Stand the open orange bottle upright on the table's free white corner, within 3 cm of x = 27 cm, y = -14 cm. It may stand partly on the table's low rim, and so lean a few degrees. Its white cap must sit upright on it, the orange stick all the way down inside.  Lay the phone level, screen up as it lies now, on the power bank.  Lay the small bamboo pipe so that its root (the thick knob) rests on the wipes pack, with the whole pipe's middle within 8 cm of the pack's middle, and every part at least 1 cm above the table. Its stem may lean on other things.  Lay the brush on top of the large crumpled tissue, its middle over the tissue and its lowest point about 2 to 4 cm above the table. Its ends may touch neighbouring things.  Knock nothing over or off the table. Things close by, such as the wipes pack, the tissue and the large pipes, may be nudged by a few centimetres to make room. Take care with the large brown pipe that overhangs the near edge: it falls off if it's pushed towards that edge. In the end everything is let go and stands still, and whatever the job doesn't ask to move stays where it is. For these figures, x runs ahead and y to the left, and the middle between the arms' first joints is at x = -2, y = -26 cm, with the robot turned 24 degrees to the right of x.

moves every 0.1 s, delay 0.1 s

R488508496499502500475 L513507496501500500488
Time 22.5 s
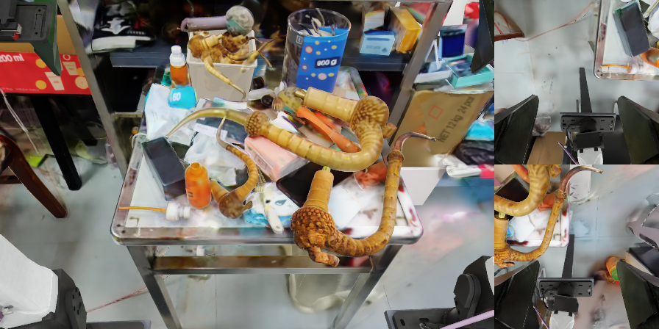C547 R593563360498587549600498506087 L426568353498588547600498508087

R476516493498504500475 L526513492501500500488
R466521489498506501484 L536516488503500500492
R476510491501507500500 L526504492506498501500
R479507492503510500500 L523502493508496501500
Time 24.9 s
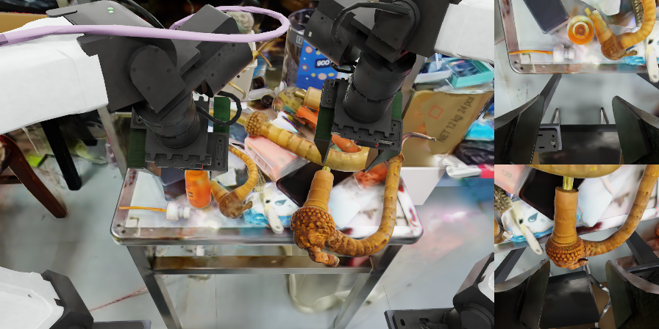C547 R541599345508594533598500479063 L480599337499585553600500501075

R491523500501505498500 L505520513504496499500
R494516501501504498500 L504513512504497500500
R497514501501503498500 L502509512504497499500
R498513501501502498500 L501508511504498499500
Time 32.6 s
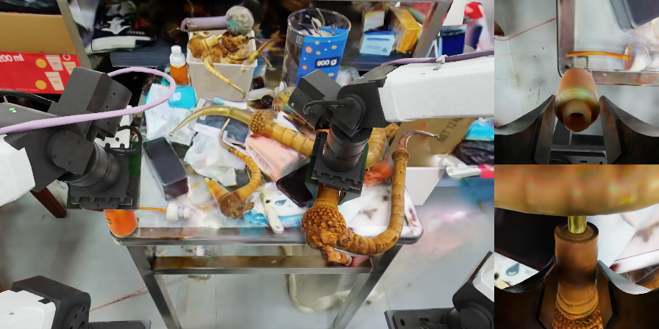C547 R541628350511594532596498472040 L450619334495585552600502506046

R500498501 L506505507505502496490
R499498501 L505502506504502496490
R499498501 L505502506504501496490
R499498501 L505502506504501496490
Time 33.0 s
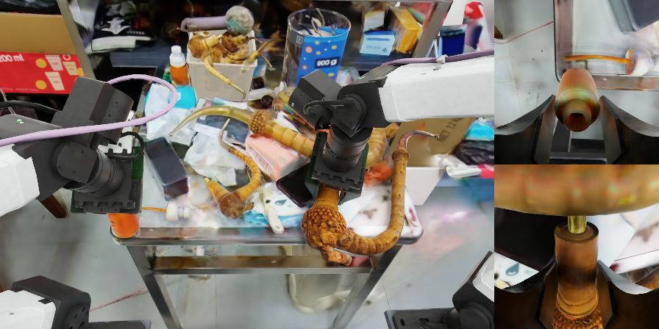C547 R541628350511594532596498472040 L450622335496584554600502505046

R499498501 L505503505503501496490
R499498501 L505503505502501496490
R499498501 L505504507502501496490
R499498501 L504504506502501497490
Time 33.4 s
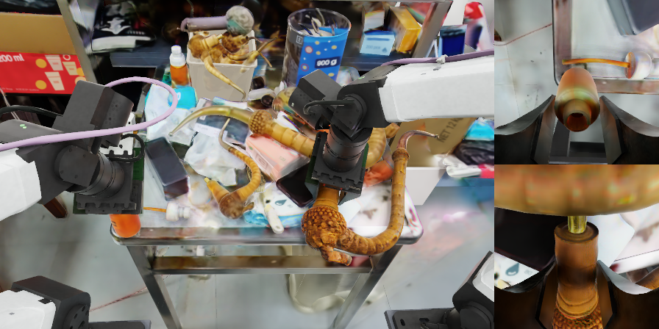C547 R541628350511594532596498472040 L450623336496584554600501505046

R499498501 L504502504502501497490
R499498501 L504499503502501497490
R499498502 L504499502502501497490
R499498501 L504499502502501497490
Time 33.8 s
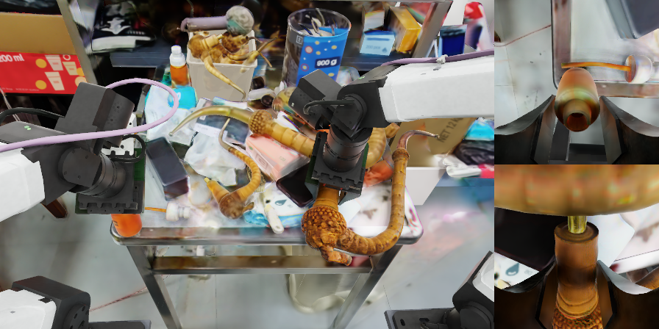C547 R541628350511594532596498472040 L450624337496584555600501505046

R499498501 L504499502502501497490
R499498501 L504499502501501497490
L503499501
L502499500
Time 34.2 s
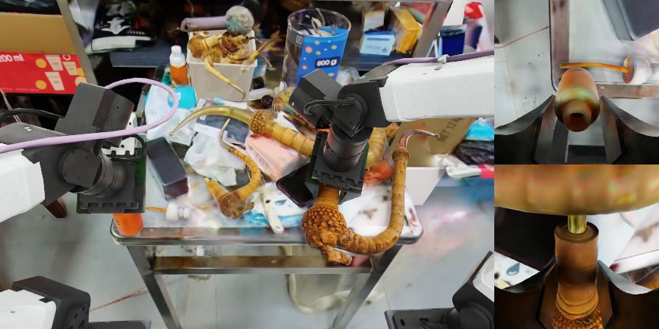C547 R541628350511594532596498472040 L451625337498583555600499505046

hold
hold
hold
hold
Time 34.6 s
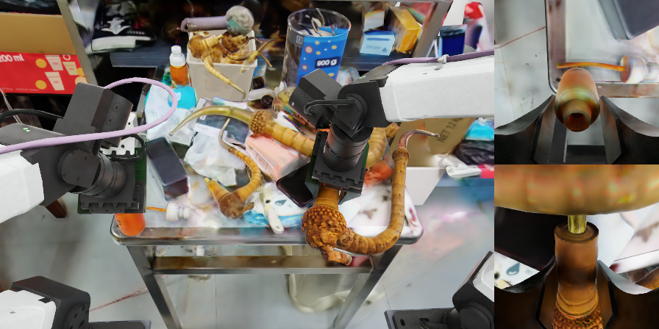C547 R541628350511594532596498472040 L452624337499583555600498504046

hold
R499499501500500500517 L499499500500500500518
R499499501500500500517 L499499500500500500518
R499500501500500500514 L500499500500500500515
R499502499
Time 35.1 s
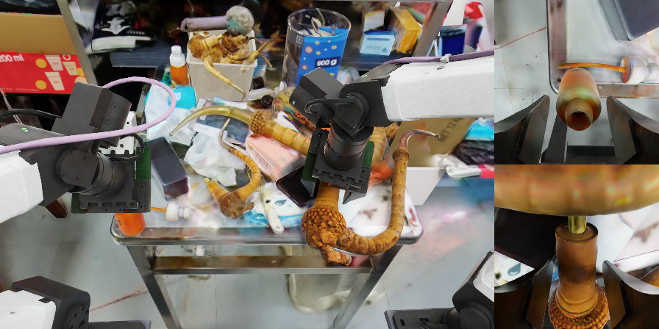C547 R542627350511593534596499472056 L451624337499583556600498505063

R499503498
R499503498
R499503498
R498490496 L501491493
R497477493 L501482487
R497466491 L500473480
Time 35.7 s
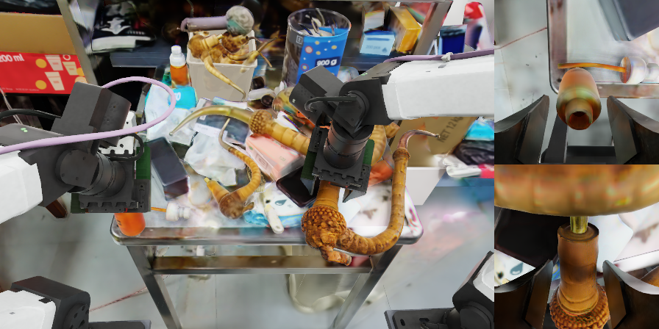C547 R541626351511593534596499472056 L451624337499583556600498505064

R499461487 L500468477
R493462486498495499500 L502471472497492501500
R488466488498489498500 L504475467495485502500
R480476494498483497500 L506482468495477503500
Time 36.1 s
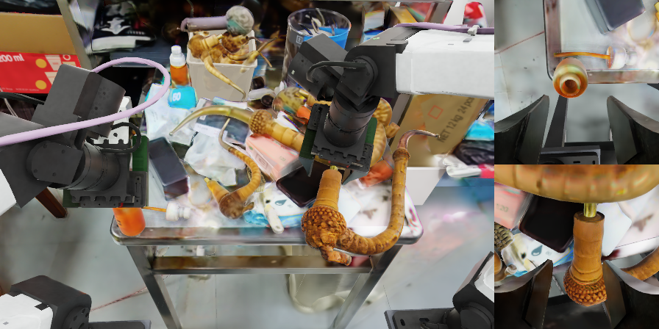C547 R538613352508593537596502473056 L455613333503581559600495502064

R476484499499478496500 L503487472496469503500
R472493502499474495500 L493493482497472504500
R470500504498472495500 L485499489498477505500
R466504506498471495500 L482499494499484505500
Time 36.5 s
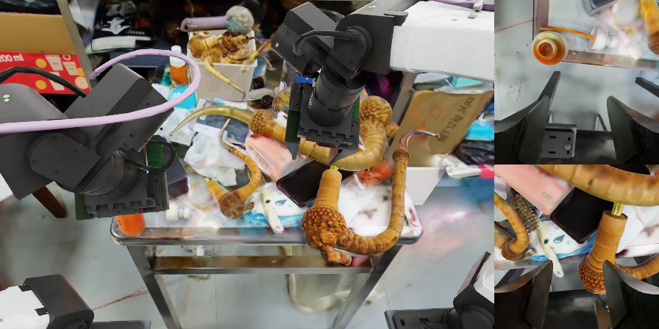C547 R529605354501591542600503491056 L461609326495583556598494517064

R462506508499471497500 L484497496500489505500
R463512507499473497500 L487496497500493504500
R465516506500477499500 L489496497500495504500
R468516507500481500500 L491497498500496504500
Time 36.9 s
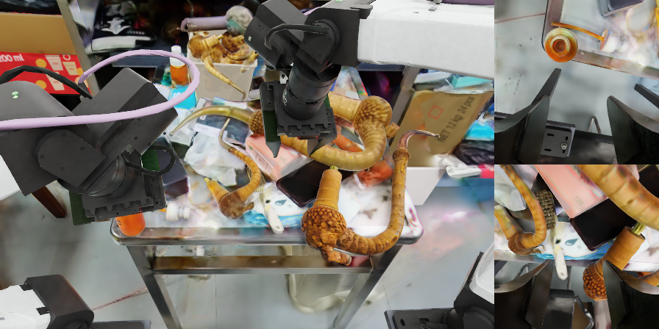C547 R521605356495591541599498515056 L459609326489583555596496526064

R475512504500486501500 L494499498500498503500
R476511505500488502500 L496500499
R478511503500490502500
R478512503500491502500
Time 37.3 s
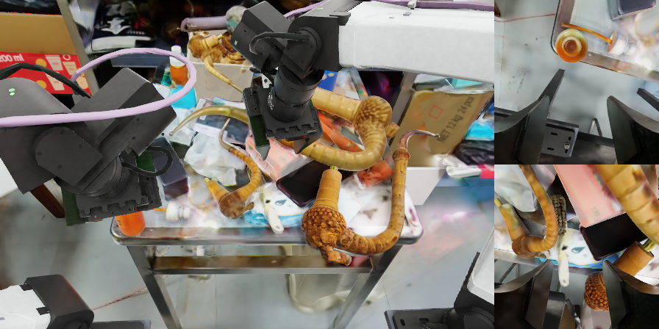C547 R516608358492591541597497526056 L457609325485582555596498529064

R479513502499491501500
R479512502499492501500
R480511502499492502500
R480511502499492502500
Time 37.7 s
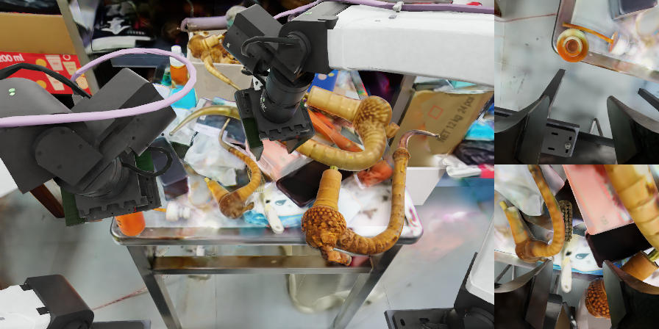C547 R513609360490591541595497531056 L456609325485582555596498529064

R482511500499493502500
R484510500499494502500
R486509498499495501500
R487508498499495501500
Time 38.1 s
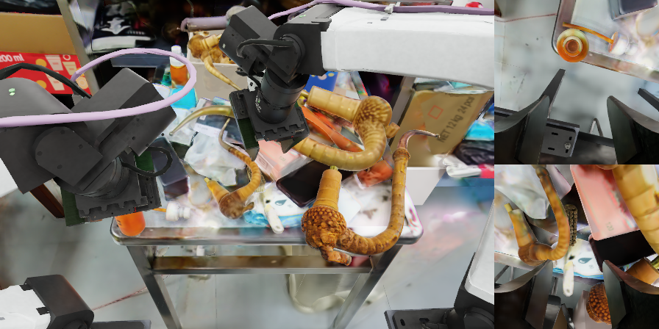C547 R511610360488590541594497533056 L456609325485582555596498529064

R487508498499495501500
R488509498499496501500
R490508498499497501500
R494504499
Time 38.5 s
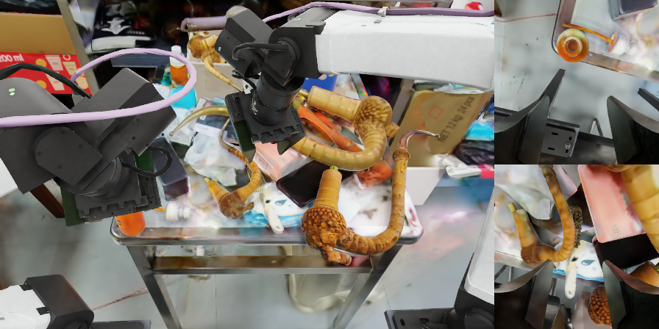C547 R509612360487591540593497536056 L456609325485582555596498529064

R497501500
hold
hold
hold
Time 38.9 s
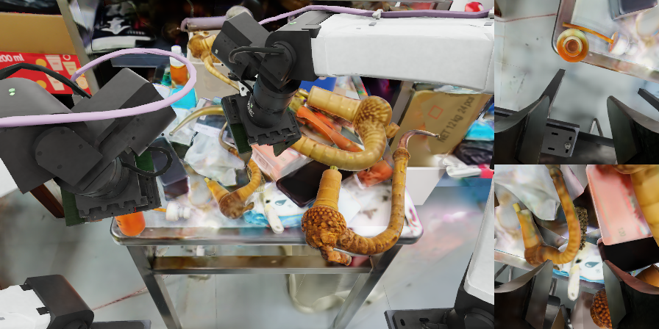C547 R508612360486591540593498537056 L456609325485582555596498529064

hold
R499506502500500500489
R498511505500499500489
R496516506500499500493
R497519507
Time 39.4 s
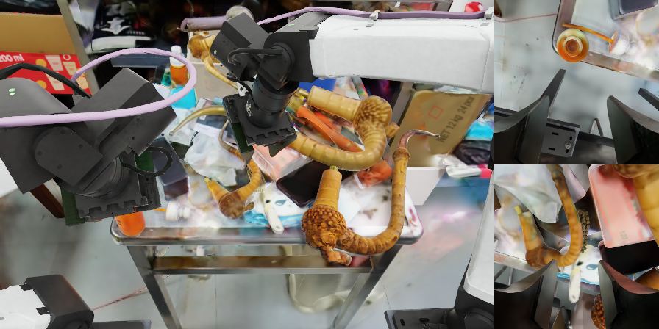C547 R507613361485590540593499538046 L456609325485582555596499529064

R498521507499499499500
R500522507
R501522506
R502520505499499499500
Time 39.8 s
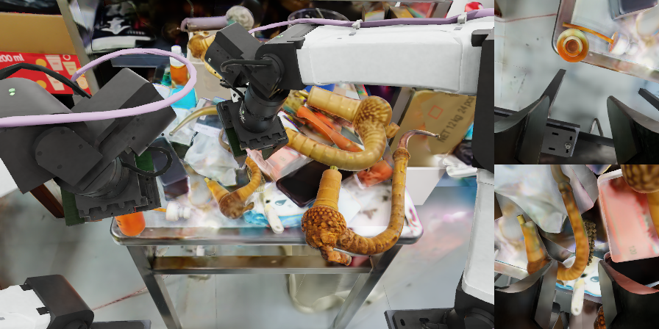C547 R504618362484590540592499540045 L456609325485582555596499529064

R503518504
R506515502
R507516502
R508517502498500498500
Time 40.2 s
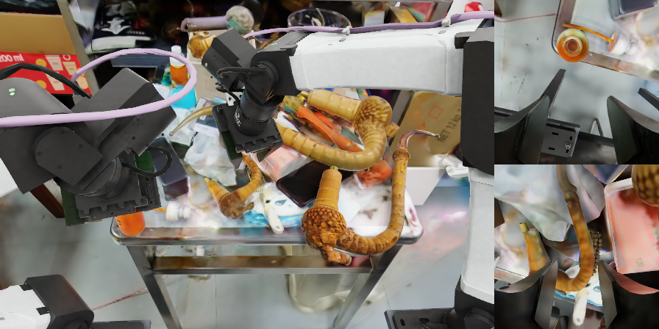C547 R502620364482590540591500541045 L456609325485582555596499529064

R508519503498500497500
R508519503498501497500
R509516502498501497500
R510513502498501498500
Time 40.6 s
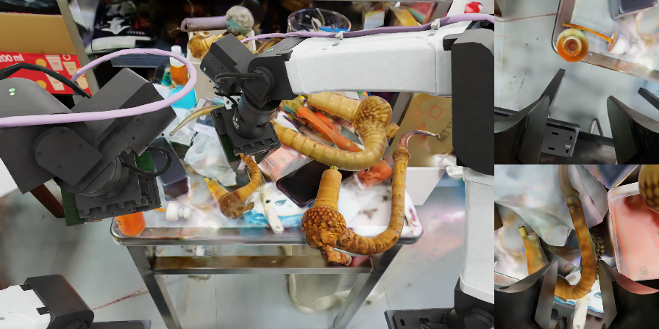C547 R501623364482590540591500542045 L456609325485582555596498529064

R510510501498501498500
R511510501498502498500
R511510500498502498500
R511510499498502498500
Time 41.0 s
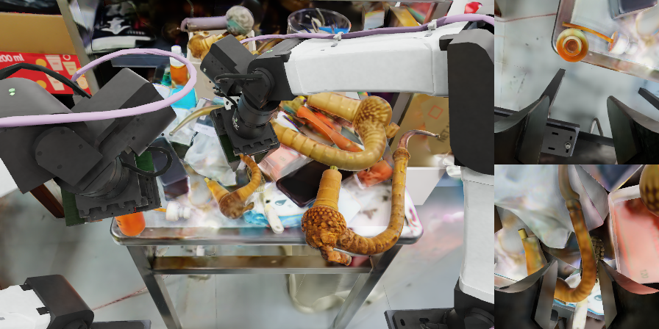C547 R501623365481590540590500543045 L456609325485582555596498529064

R510508499498502498500
R505504499
hold
hold
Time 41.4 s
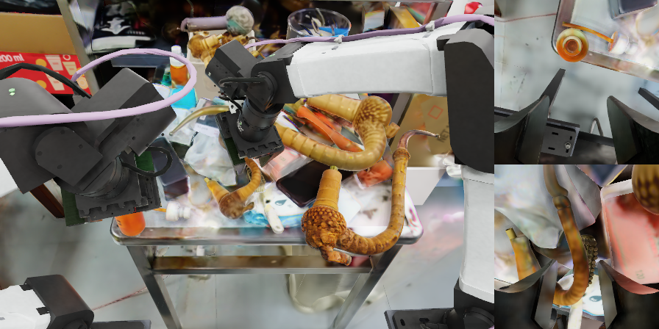C547 R504625365483591539591499541045 L456609325485582555596498529064

hold
R501501499500500500460
R501501499500500500460
R500500499500500500472
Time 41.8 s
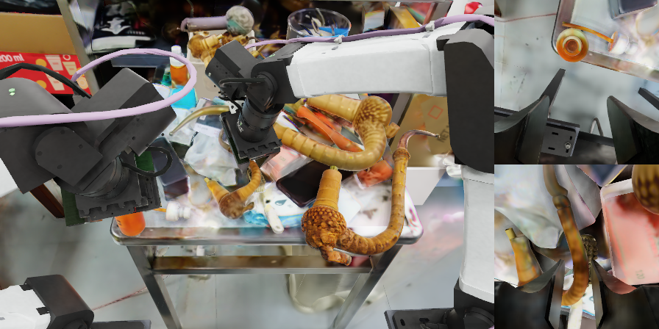C547 R504626365484591539591499541023 L456609325485582555596498529064

R500499500500500500484
R500499500500500500484
R500499500500500500484
R500492499
R501484498
R502477497
R502470496
